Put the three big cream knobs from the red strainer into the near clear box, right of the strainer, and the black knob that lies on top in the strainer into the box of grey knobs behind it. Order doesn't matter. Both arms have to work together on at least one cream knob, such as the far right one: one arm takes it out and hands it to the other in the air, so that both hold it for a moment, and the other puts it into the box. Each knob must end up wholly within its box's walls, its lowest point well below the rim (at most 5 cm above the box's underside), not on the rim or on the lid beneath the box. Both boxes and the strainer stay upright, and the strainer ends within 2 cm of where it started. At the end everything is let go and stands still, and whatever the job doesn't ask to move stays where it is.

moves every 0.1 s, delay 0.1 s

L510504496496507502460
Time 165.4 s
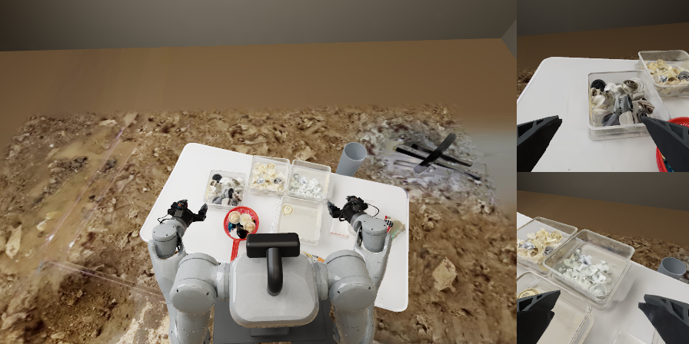C560 R578772372477558579596502526079e570757251 L428769371520557580597499476078e435756248

L521508491493514504460
L525510489491517505467
L525511488490516505486
L525511489490516506495
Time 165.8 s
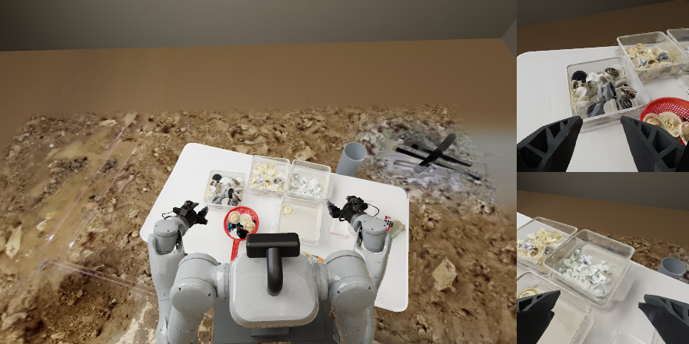C560 R578772372477558579596502526079e570757251 L436772367532567567590501456033e425752249

L526511489491517506500
L526510489491517505500
L525510489491517505500
L525509490491517505500
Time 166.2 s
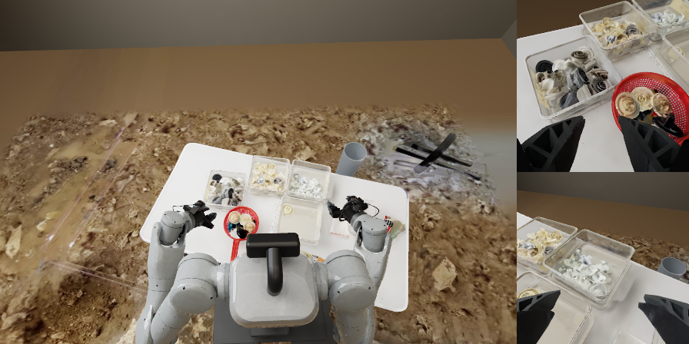C560 R578772372477558579596502526079e570757251 L447776362541577549577501436032e411747255

L525509490491517505500
L525509490491517505500
L524510489491517505500
L524511490491517505500
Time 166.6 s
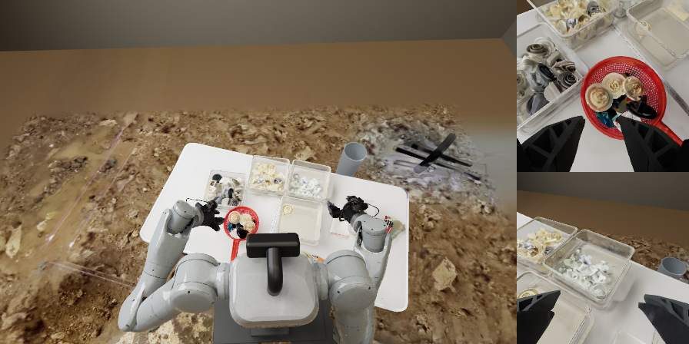C560 R578772372477558579596502526079e570757251 L457780358544585528559496420032e400741267

L523512490491517506500
L520513492492516505500
L516512494493513504500
L512510495494510504500
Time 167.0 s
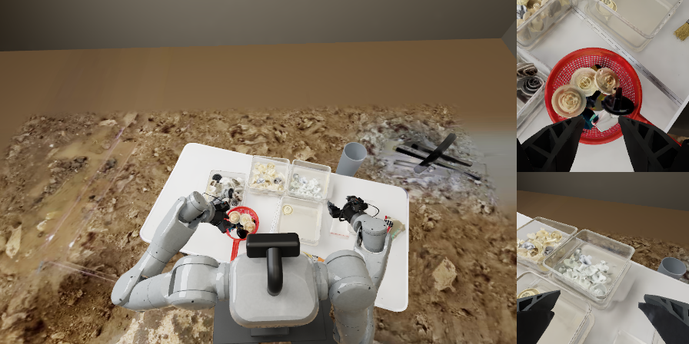C560 R578772372477558579596502526079e570757251 L465785354542590509541489409032e396737281

L506505497497506502500
L505504498498504502500
L505506498497505502500
L506506497497505502500e495490516
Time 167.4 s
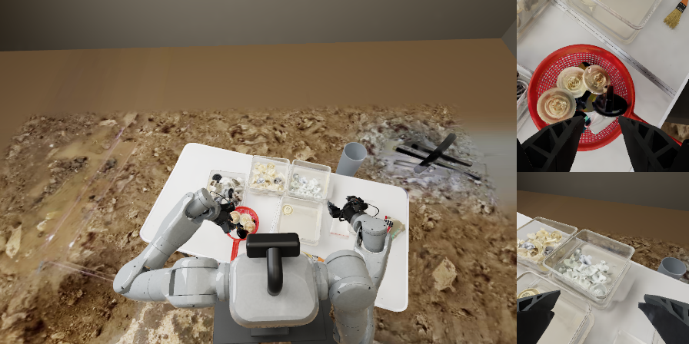C560 R578772372477558579596502526079e570757251 L467788352540592501534487407032e395735288

L506504498498504501500e495489514
L502504498498504502500
L503504499498504501500
L503504499499504501500
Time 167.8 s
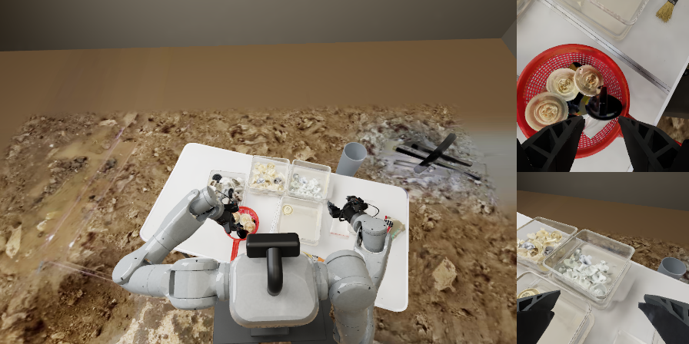C560 R578772372477558579596502526079e570757251 L469789351538592496529484406032e395733293

L504504499499503501500
L503503499e497493509
L502501499e497492506
L498501500
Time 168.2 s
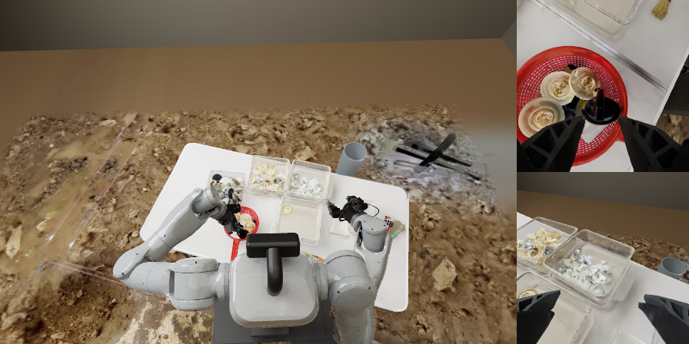C560 R578772372477558579596502526079e570757251 L470790351537593494526484405032e395732295

hold
hold
hold
L505514500
L511528500500498500500
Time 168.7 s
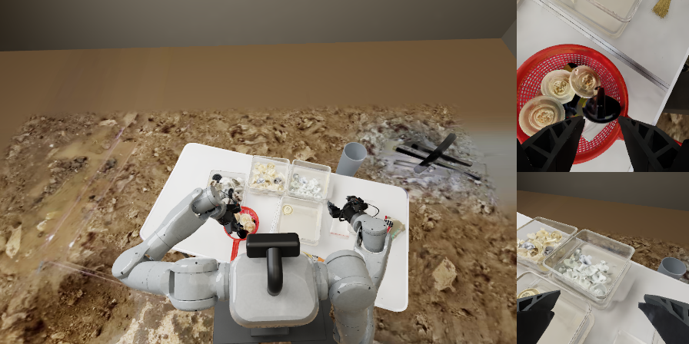C560 R578772372477558579596502526079e570757251 L470792352537593496527485405032e395733295

L511524497
L509519496
L509520499
L510520496
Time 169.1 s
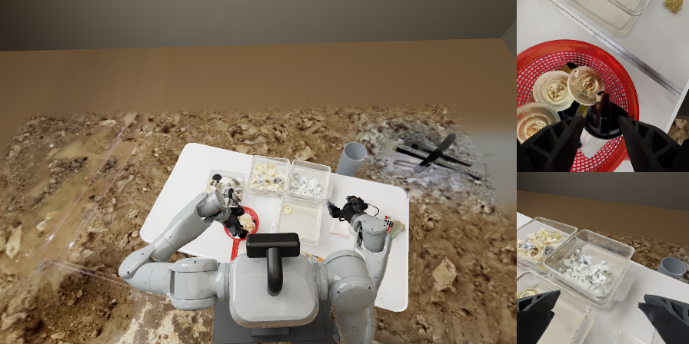C560 R578772372477558579596502526079e570757251 L474801351537593496528484405032e398737295

L507516497
L505510498
L504507498
L503504499
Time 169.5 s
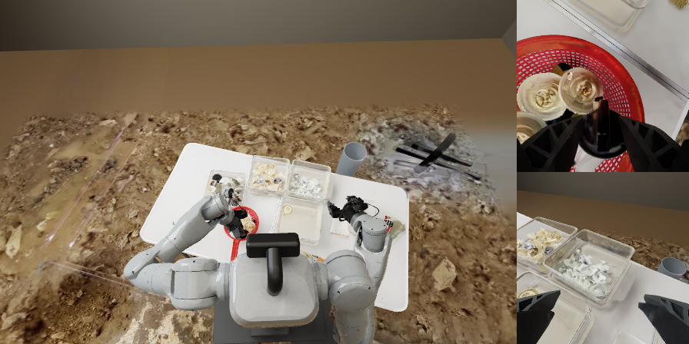C560 R578772372477558579596502526079e570757251 L476805351537593495528484405032e400740295

L502503499
L501502499500500500492
L501501499500500500492
L501500499500500500484
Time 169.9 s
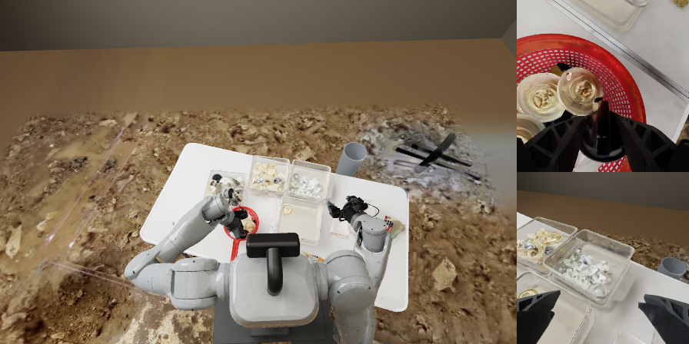C560 R578772372477558579596502526079e570757251 L476806351537593495529484406025e400740294

L501500499500500500484
L501500499500500500487
L501500500500500500490
L501500500500500500495
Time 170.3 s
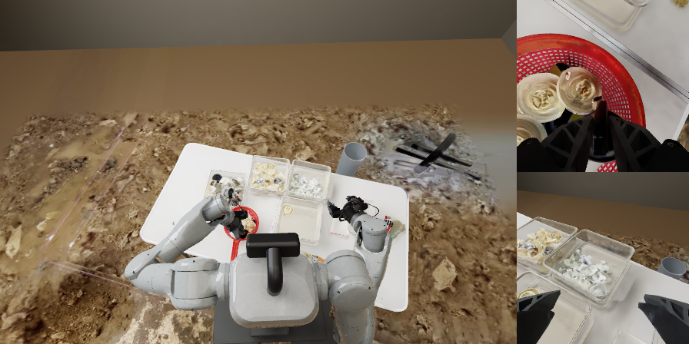C560 R578772372477558579596502526079e570757251 L476806351537593495528484405013e400740294

L500500500500500500495
L499493501500500500495
L499486502
L498467507
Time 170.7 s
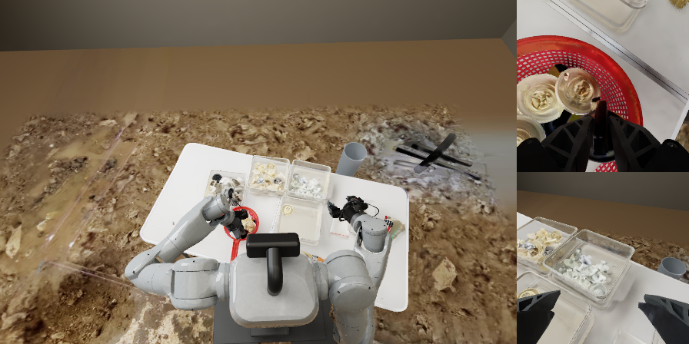C560 R578772372477558579596502526079e570757251 L477804350537593495528483406013e401741295

L496451510
L496466511
L501487505e519523492
L506498498
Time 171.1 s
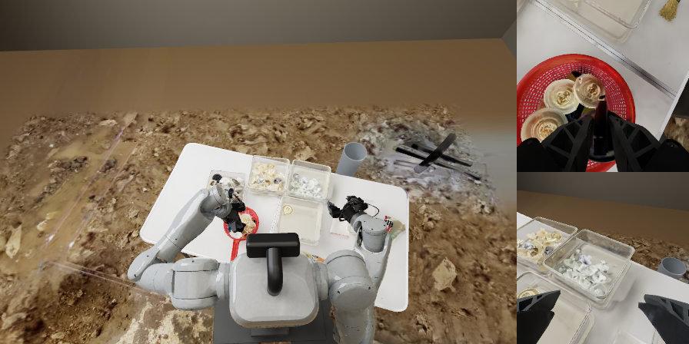C560 R578772372477558579596502526079e570757251 L476792353537593495527484405013e403743295

hold
hold
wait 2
L491499512501502497490
L482499524503503494490
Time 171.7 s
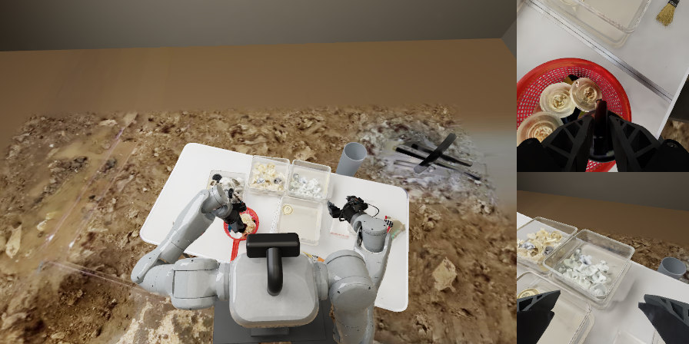C560 R578772372477558579596502526079e570757251 L475792354539592495525484405013e404744295

L475500531504502494490
L476500530504503494490e490488508
L476499530503503494490e488484512
L472500531503503495490
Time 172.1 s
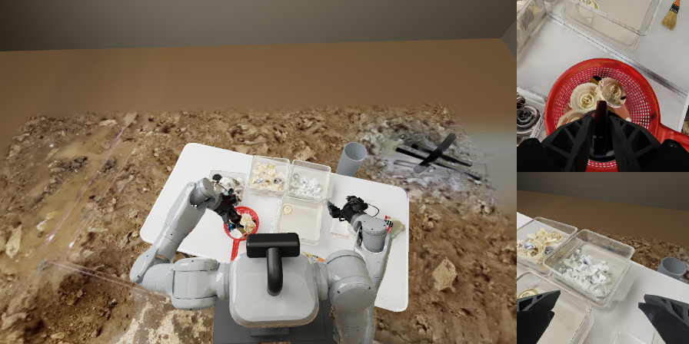C560 R578772372477558579596502526079e570757251 L466791366548588497519486403013e403743297

L475500531504503494490
L476499531504503494490
L476498530504503494490e495485519
L476498531503503493490e494482521
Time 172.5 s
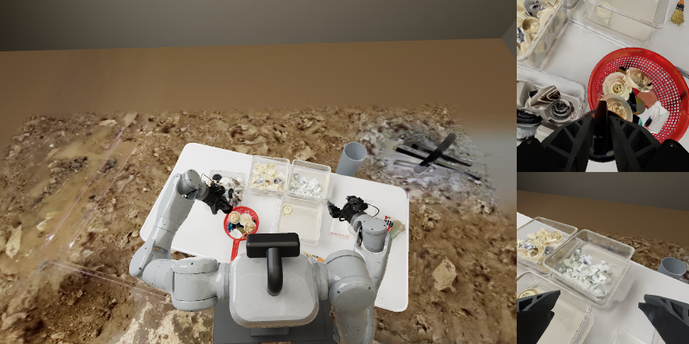C560 R578772372477558579596502526079e570757251 L458791378557582498512490401013e403739303

L472500530503503495490
L475499530503503494490
L481507529504505492490
L483515529505505491490e514491532
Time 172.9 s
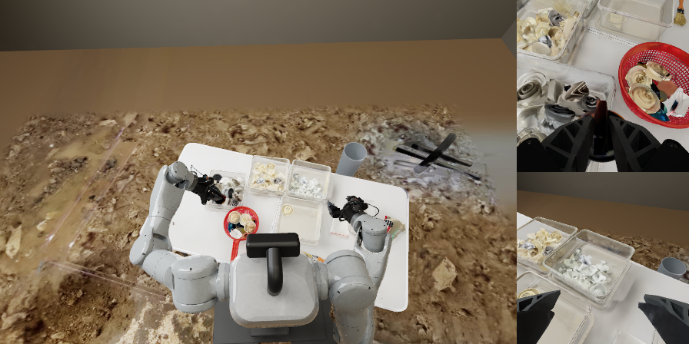C560 R578772372477558579596502526079e570757251 L448792390564577498504494400013e404735312

L488514521503503493490e510488527
L493518511502501497490
L503521504
L507522499500501498490
